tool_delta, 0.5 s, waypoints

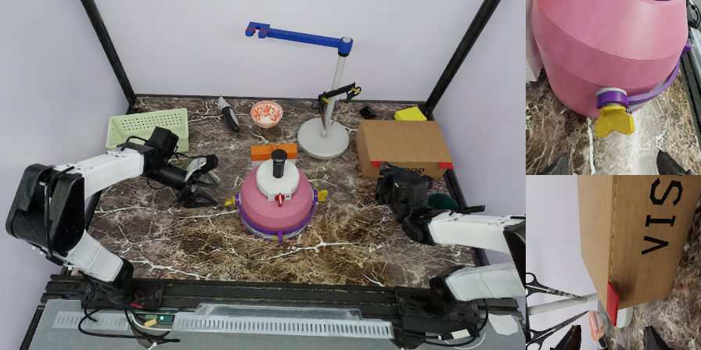R 352 756 525, 2 38 92, 3 92 -38, 48. L -132 745 444, 82 56 -10, 7 -27 -96, 65. Camera 863, 0 83 56, 100 0 0

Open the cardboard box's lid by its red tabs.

R498504507502500503501 L500500500500500500501
